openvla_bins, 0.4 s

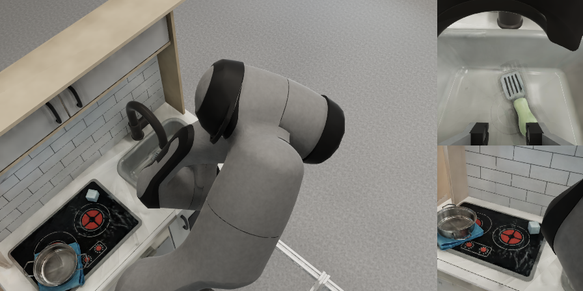R -128 50 1128, -37 17 91, 64 -67 39, 31. Camera 1052, 0 -52 -86

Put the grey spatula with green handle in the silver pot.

125 129 134 130 126 128 235
